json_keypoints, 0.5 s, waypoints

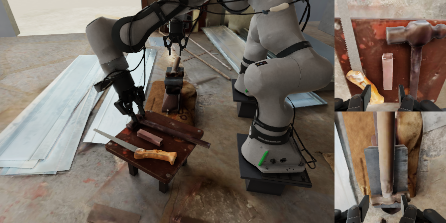R 420 -299 320, 0 25 -97, -100 -3 0, 54. L 472 260 305, -38 15 -91, -36 -93 0, 47. Camera 240 900 829, 15 -78 -60, -98 -18 -1
{"right": {"points": [419.9, -328.1, 436.2, 456.7, -297.6, 320.0, 382.3, -299.7, 319.7]}, "left": {"points": [518.1, 242.2, 414.0, 460.0, 228.5, 304.6, 484.2, 291.1, 304.5]}}

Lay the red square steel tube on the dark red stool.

{"done": true}
